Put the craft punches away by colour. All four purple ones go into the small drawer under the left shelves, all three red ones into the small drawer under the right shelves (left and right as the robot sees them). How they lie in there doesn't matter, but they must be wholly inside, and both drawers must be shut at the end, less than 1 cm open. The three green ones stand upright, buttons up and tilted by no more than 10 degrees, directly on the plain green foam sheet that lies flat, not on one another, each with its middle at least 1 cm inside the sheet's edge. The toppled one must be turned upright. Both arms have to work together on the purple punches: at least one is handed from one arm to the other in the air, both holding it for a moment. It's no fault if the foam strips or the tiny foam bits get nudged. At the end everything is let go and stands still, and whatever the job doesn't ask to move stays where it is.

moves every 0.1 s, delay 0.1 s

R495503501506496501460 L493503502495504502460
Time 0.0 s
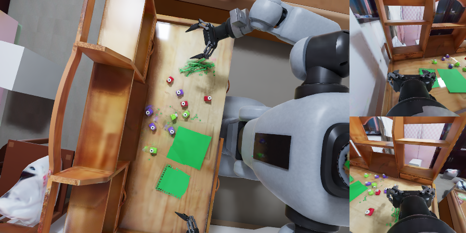C588 R507711322419557486483500599103e652673301 L490715153425560529536500593102e636664135

R491507502511493502460 L487506505490509505460
R483514504520487504460 L474511510481517510460
R476519506528481506460e490491545 L465517512474522513460e461495449
R473521505531479505464e485491550 L461519515472525514463e452495447
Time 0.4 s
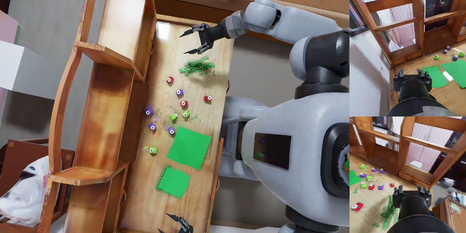C588 R502714324418556488470476592055e650672308 L482718156424557529550525583054e629664126

R474523505532480504477 L462521514471525514476
R472522504532480505491 L461521513471524514491
R473523504532479505500 L461522514470524514500
R473522504532480504500 L462521513470523515500
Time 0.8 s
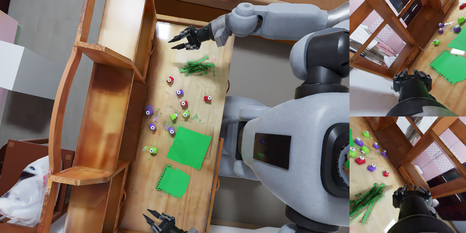C588 R492722326417555490452439563026e644670325 L467724160423554532563562547025e610663108

R474522505532481504500 L463521513471522515500
R480516503523486503500 L472517508479516510500
R487513503515491501500 L481513505486511506500
R493506501508495501500 L491507502493505503500
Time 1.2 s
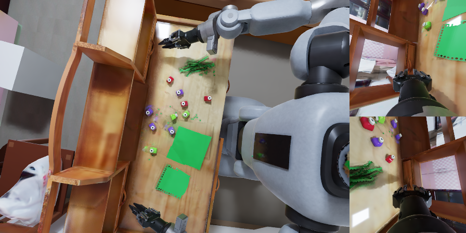C588 R482731329416553492446417515025e633668339 L451732166422552535554584496025e587662099

R497502500 L498503500
hold
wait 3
R494504499 L494505502
R488509499 L488509505
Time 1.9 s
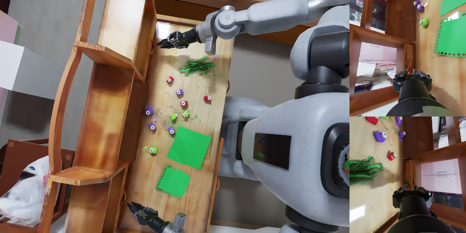C588 R481732329416553492446416510025e631668341 L450733166422552535552585491025e585662098

R484511500 L485511506
R483512500 L485513507
R487509500 L489510505
R492506500 L493506503
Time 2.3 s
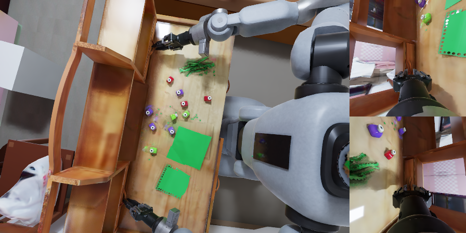C588 R475735328416553492446416509025e625673342 L445736169422551535552585491025e580668101

R497504500499501500475 L496503502500501500475
R499503500499501500475 L499502502500501500475
R500501500500501500486 L500502501500500500486
R501499500500501500495 L500500501500500500494
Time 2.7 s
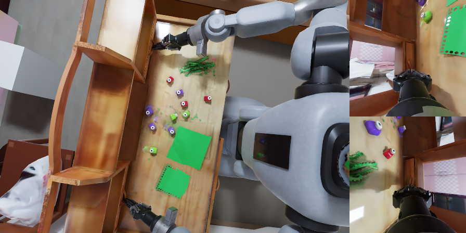C588 R473737328416553492446416510007e624674341 L443738169422552535552585490007e578670102

R508499499500500500495 L505500500500500500494
R514499498500500500495 L510500499500500500494
R526500496 L521500497
R537500494 L528501496
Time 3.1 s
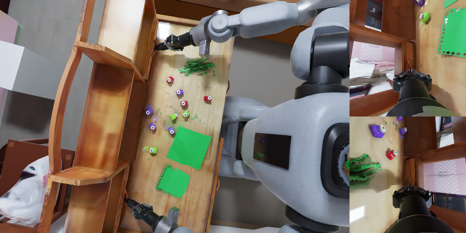C588 R477737327416553492446416510007e627672341 L446738169422551535552585490007e581668101

R540500493 L531500495
R538500493 L532500495
R526500495 L530500496
R514500497 L526500496
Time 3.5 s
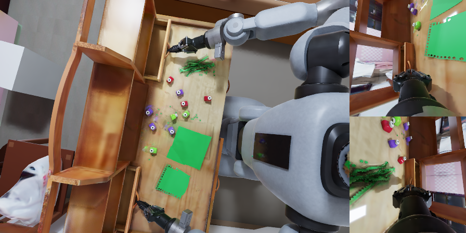C588 R491737325416553493447416509007e638664337 L458738167422551535551585490007e588661098

R506500499 L517500498
R503500499 L510500499
L504500500
hold
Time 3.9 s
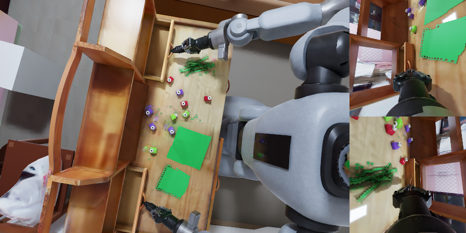C588 R494737324416553493446416509007e640663336 L464738165422551535552585490007e593657098

hold
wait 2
R500499500500500500519 L501501500500500500518
R500500500500500500519 L501501500500500500518
R500500500500500500515 L501500500500500500515
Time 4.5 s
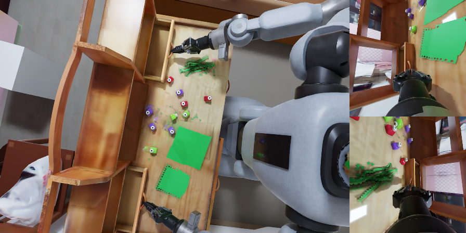C588 R494737324416553493446416510009e640663336 L464738165422551535552585490008e593657097

L500500500500500500505
hold
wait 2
R509495500 L508494498501500499500
R518490500499500499500 L517489495503499498500
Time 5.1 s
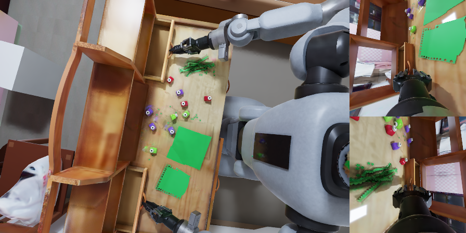C588 R495736324416553493446416509024e641661336 L465738165422552535552585490023e594656097

R527490487492495490528 L523489516513497486521
R532492475486490482528 L525492535522494475521
R529492467487488481519 L522490556524492473514
R529496462487488480505 L521494563522490471500
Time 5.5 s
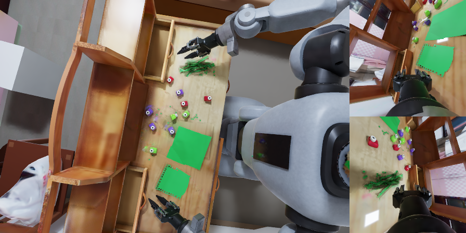C588 R506734317428565477431429516049e643651340 L475736174434562542572568513042e595654098

R529498458486488478500 L523495572520491472500
R529498460487488478500 L523496571516491474500
R528498461489489478500 L524496572513493477500
R528498462489489477500 L524496570510493480500
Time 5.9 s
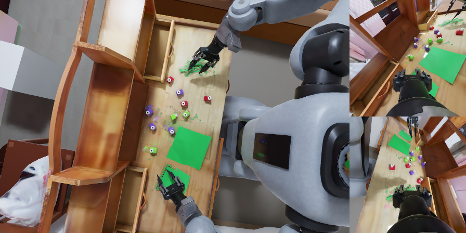C588 R520734300458577453410460515052e635644350 L485736201455573551588527538044e584668102

R515498477494493487500 L514497544506496490500
R515501481496494487500 L520509532499495488500e401450477
R526501468492492479500 L527509549500496487500e402474505
R521501473493491482500 L523503550501497490500e422491517
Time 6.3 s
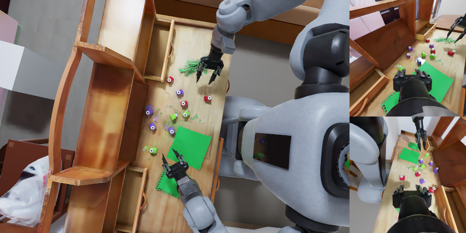C588 R529732287484578439401487509052e620640360 L491734223464574557588507546044e557664099

R514503485497493488500 L519504540500499493500e442499520
R506502495499497494500 L510501520
R502501502 L502501503
L499501498
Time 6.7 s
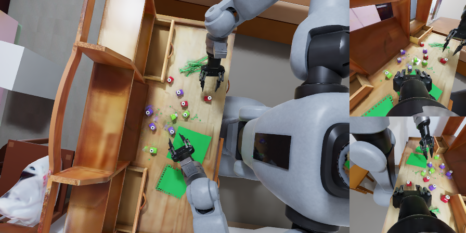C588 R534733281501576434400502502052e602631369 L497734236469576557588500547044e537662104

L498501498
L498501498
L499502498
L499501498
hold
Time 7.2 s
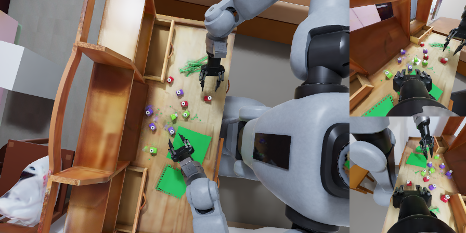C588 R534733281501576434400502502052e602632369 L497734235469576557588500548044e537662104

hold
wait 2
R500508495 L498508505
R500515490 L496515509
R501520487 L495522514
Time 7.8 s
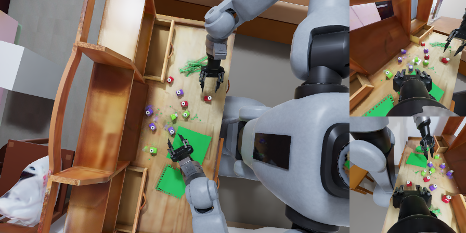C588 R535735280501576435400502502052e601634368 L496736236469576557588500548044e536663105

R498522481 L494526514e482509515
R498515485 L497520510e480501511
R498508491 L496511505
R498504497501500501468 L499505504500500501468
